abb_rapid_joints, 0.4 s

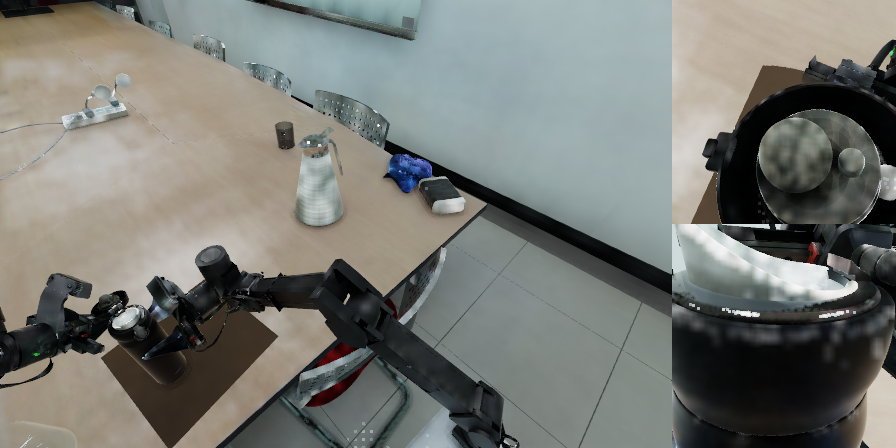R joints 26 150 117 25 -70 -8, 485 110 132, -10 99 -4, 99 10 -2, 66. L joints -5 133 125 -46 42 41, 552 144 158, 37 -70 -60, -87 -50 4, 0. Camera 43 -5 696, 57 -45 -69, -62 -78 0
T_ROB_R: MoveAbsJ [25.7,150.0,116.9,25.0,-70.0,-8.3], vmax, fine, tool0;
T_ROB_R: g_MoveTo 65.6;
T_ROB_L: MoveAbsJ [-4.7,132.7,124.8,-45.9,41.7,40.5], vmax, fine, tool0;
T_ROB_L: g_MoveTo 0.0;

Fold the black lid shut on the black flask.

T_ROB_R: MoveAbsJ [25.7,150.0,116.9,24.4,-70.0,-8.4], vmax, fine, tool0;
T_ROB_R: g_MoveTo 25.3;
T_ROB_L: MoveAbsJ [-5.5,132.8,140.3,-58.5,41.1,38.7], vmax, fine, tool0;
